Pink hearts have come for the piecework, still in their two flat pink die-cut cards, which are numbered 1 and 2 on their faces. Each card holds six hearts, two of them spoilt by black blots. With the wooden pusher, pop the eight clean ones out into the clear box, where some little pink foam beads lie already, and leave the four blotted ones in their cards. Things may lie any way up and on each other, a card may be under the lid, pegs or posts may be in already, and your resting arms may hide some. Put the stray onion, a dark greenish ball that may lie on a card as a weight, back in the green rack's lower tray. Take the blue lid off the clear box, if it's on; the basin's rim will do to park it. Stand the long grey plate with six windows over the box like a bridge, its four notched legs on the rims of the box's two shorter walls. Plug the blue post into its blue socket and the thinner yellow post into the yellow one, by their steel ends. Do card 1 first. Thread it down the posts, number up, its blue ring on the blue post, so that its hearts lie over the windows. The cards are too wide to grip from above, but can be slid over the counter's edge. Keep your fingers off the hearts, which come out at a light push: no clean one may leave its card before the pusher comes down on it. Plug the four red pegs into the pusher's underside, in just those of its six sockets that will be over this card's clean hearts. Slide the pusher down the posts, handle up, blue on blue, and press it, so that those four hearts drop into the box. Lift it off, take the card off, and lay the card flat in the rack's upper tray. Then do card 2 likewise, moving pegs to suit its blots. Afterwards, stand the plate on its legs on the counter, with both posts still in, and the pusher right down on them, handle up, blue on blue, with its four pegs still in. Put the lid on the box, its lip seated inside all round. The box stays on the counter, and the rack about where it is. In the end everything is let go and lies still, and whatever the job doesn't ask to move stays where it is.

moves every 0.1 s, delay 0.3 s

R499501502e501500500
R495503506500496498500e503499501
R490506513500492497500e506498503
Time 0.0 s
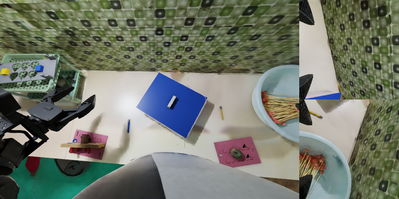C575 R624600278481582554595500532092e604579182 L437598290531555577593497465093e434562158

R484509519500489496500e509497504
R477512525501486495500e511495505
R469514528502484494500e513494505
R461517529503482495500e514493506
R451518529504480496500e515492507
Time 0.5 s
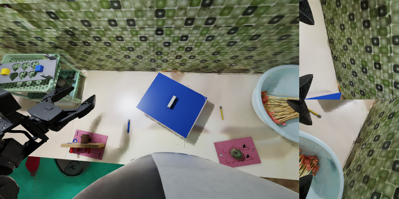C575 R618603286479582553589494546092e607577183 L437598290531555577593497465093e434562158

R443520526505479497500e517491508
R435521522505479499500e517490509
R429522514505480501500e518489509
R425520506506482504500e518488509
R424520497505484507500e517487508
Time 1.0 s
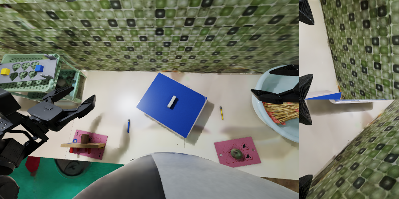C575 R596610300468579552569482570092e614574186 L437598290531555577593497465093e434562158

R426520487503486508500e516487509
R430518480501489509500e516487509
R437515475500492511500e515486509
R446513472498495511500e514486507
R456514469496498510500e512487506
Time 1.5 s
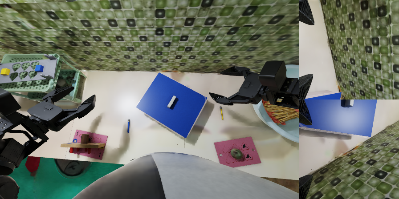C575 R554619300444568547548480585092e623567191 L437598290531555577593497465093e434562158

R464512470496500509500e511487505
R474512472495502508500e510488505
R481511475495503506500e508490504
R488510479495503504500e506492503
R492507484496502503500e504494502
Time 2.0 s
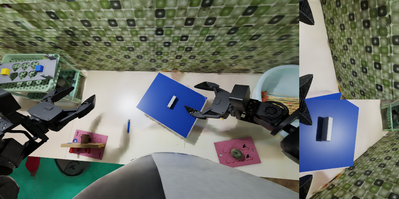C575 R532624287431558544549493587092e629561195 L437598290531555577593497465093e434562158

R496505490497501502500e503496502
R499503495e501498501
hold
hold
hold
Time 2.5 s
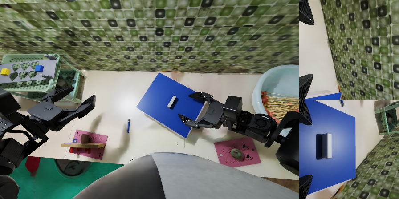C575 R528627280430557543553500585092e631558196 L437598290531555577593497465093e434562158

hold
R496502502500500500486
R492502503500500500486
R490502503500500500488
R491501503500500500495
R491500503
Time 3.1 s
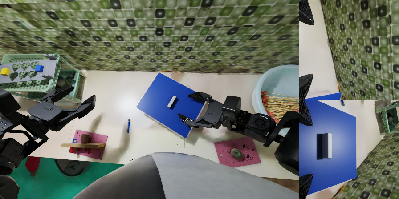C575 R527627281430557543553500585083e631559196 L437598290531555577593497465093e434562158

R491500503
R492500502
R493501502
R494501502
R495501501
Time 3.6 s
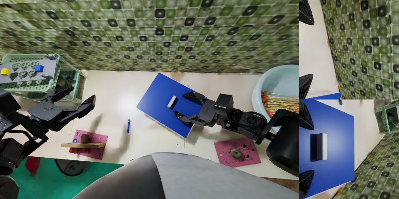C575 R524628282431557543553500585078e628564197 L437598290531555577593497465093e434562158

R495501501
R496501501
R496500501
R496501501
R496501501
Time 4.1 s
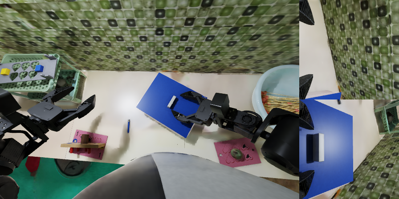C575 R522629283430557543553500585078e626566198 L437598290531555577593497465093e434562158

R496501501
R496501501
R496501500
R496500500
R496500501
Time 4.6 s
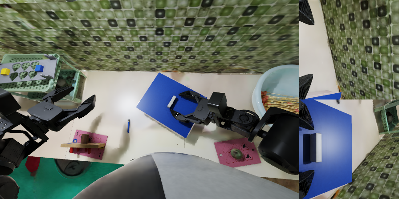C575 R520629284431557543553500585078e625568198 L437598290531555577593497465093e434562158

R496500501
R496501501
R497501501
R498500500500501500460
R499500500500501500460
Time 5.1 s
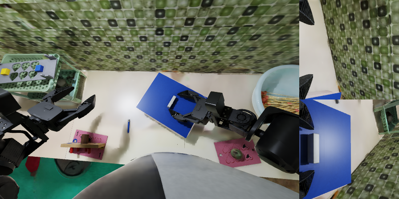C575 R519629284431557543553500585078e624569199 L437598290531555577593497465093e434562158

R498499499500500500460
R499499499500500500460
R499499499500500501460
R499499500500500501460
hold
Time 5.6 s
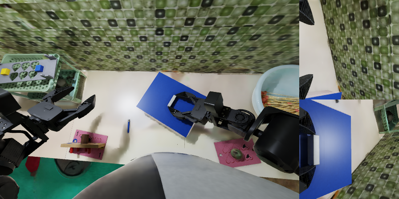C575 R519630284431558544554500584060e623570199 L437598290531555577593497465093e434562158

hold
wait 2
R499486500
R500472500
R513460502502506500490
R526459502502512500490
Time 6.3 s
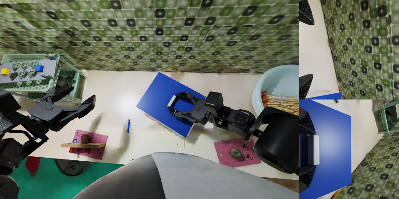C575 R519629284431558543554502584060e624568197 L437598290531555577593497465093e434562158

R535463500501514500490
R538465500501516500490
R523480499501510499490
R506493498
hold
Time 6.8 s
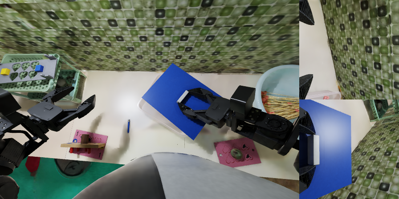C575 R532610285441557557570500571060e629559192 L437598290531555577593497465093e434562158

R499498500
R499498500
R499498500
R499498500
R499498500
R499498500
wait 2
R500498500499500502490e499500497
R502496502498502506490e495500488
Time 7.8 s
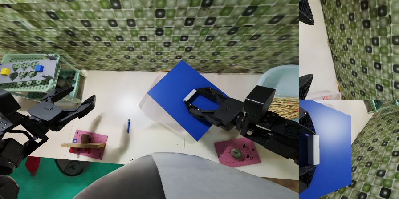C575 R534608285443557559572500570060e630556187 L437598290531555577593497465093e434562158

R507494505497506512490e489500475
R518494506497509516490e483496463
R534494505497512517490e478490454
R552495502498515515490e474482449
R569496496499516512490e471473448
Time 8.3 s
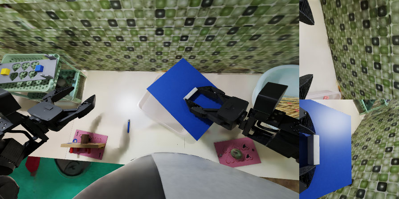C575 R535604286437549561574514566060e625554178 L437598290531555577593497465093e434562158

R581498485500516507490e469465450
R588497476501515502490e469458455
R584495467501513498490e471455463
R574493465500510495490e474458472
R556493469499507495490e480466481
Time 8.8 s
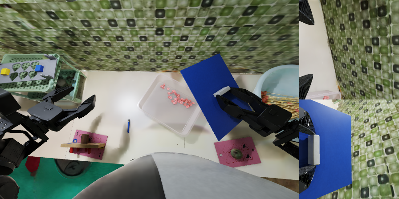C575 R568599283446535576584529547060e613542156 L437598290531555577593497465093e434562158

R534495480500504496490e488478490
R514499490e495490496
R504501497
hold
hold
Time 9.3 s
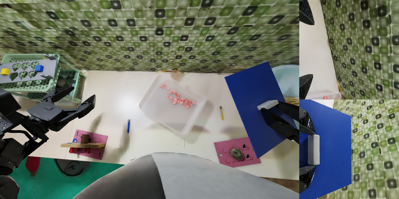C575 R592595272456537582590523538060e604528146 L437598290531555577593497465093e434562158

hold
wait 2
R517510504498503498490e504505503
R559532516493511492490e515519511
R609548528489521485490e526534522
R639542534490526482490e531539531
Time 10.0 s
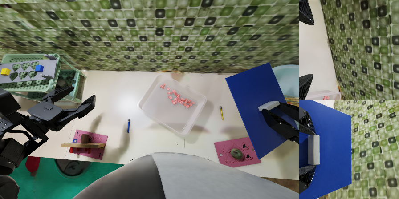C575 R594597272458539582590523536060e606530148 L437598290531555577593497465093e434562158

R635524530492526484490e529533533
R593507520496518489490e520521524
R538497510500507495490e508509511
R508499503
hold
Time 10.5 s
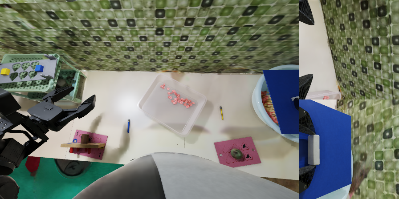C575 R651615284503558581600501495060e616542157 L437598290531555577593497465093e434562158

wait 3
R500502500
R500503500
R500503500
R500502500
R500503500
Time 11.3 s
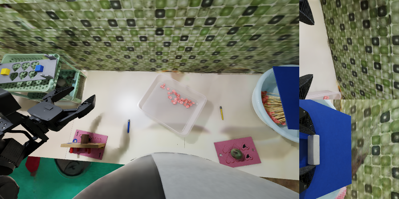C575 R653615285505558581600500494060e617544160 L437598290531555577593497465093e434562158

R500503500
R500503501
R500502501
R500502501
R500503500
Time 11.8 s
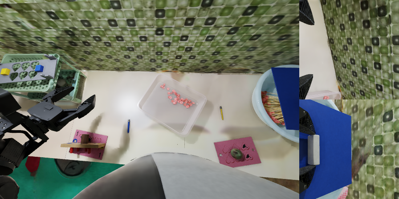C575 R654617285505558581600500494060e617544160 L437598290531555577593497465093e434562158

R500503500
R499503500
R499503501
R500503501
R500502500
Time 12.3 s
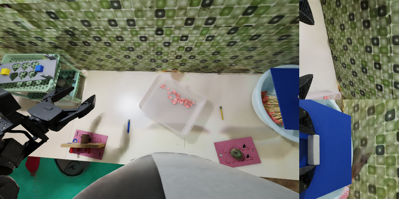C575 R654618285505558581600500494060e617545160 L437598290531555577593497465093e434562158

R500502500
R500503500
R500503500
R499503501
R499502501
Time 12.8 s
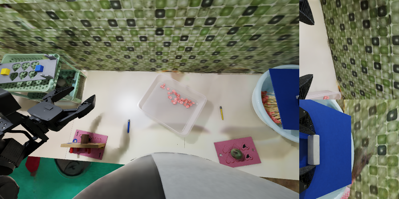C575 R654620285505558581600500494060e617546161 L437598290531555577593497465093e434562158

R499503501
R500503500
R500503500
R500502500
R499501501
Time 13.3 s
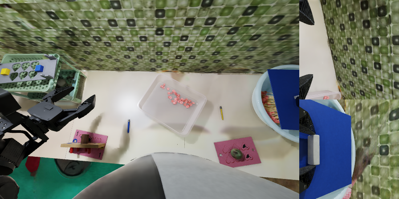C575 R654621285505558581600500494060e617546161 L437598290531555577593497465093e434562158

R499502501
R499502501
R500503500
R499504500
R499504499
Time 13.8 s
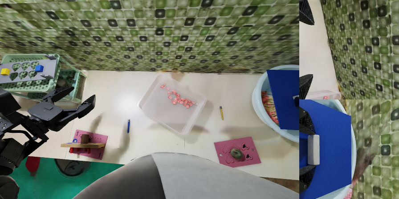C575 R654622285505558581600500494060e617547161 L437598290531555577593497465093e434562158

R500500500
hold
hold
hold
hold
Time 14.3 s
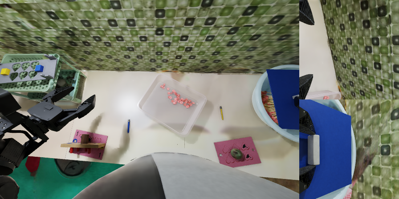C575 R654622286505558582600500494060e617547162 L437598290531555577593497465093e434562158

R499501499500500500520
R499501500500500500520
R499501500500500500518
R499501500500500500508
hold
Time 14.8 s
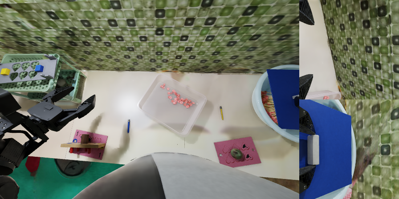C575 R654622286505558582600500494071e617547162 L437598290531555577593497465093e434562158

hold
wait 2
R500480493
R499461485
R502471489
R502491496
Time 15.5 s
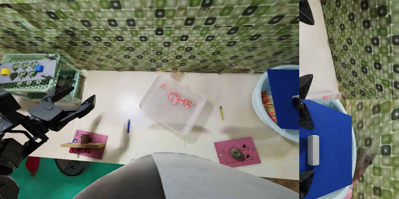C575 R653620285504558581600501494079e617546161 L437598290531555577593497465093e434562158

hold
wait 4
R498500498501499500500e499499498
R494499495501496499500e497496496
R489502488501492497500e496492493
R482502482501488496500e494488491
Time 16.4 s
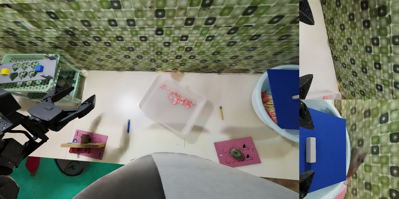C575 R653612282504557582600500495079e615541157 L437598290531555577593497465093e434562158

R473506473499484496500e493484489
R464507465499480496500e492480488
R457509456497477496500e491478488
R450512446495475496500e490476488
R446512440494473497500e491475490
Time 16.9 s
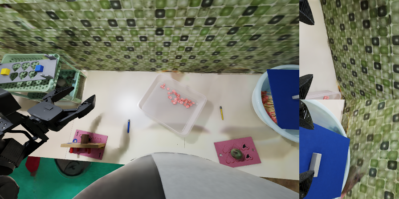C575 R640611273486555583597492522079e612535153 L437598290531555577593497465093e434562158

R444512432492472499500e491475491
R447510429492473500500e491476493
R453507430492476500500e492478494
R462505437492480501500e493480496
R473502451494485501500e495485497
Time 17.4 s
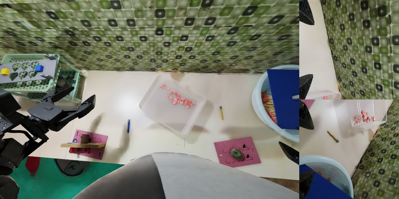C575 R611616242450563560573493568079e608524148 L437598290531555577593497465093e434562158

R485502469496491501500e497491499
R494502487498497500500e498496499
R499501496
hold
hold
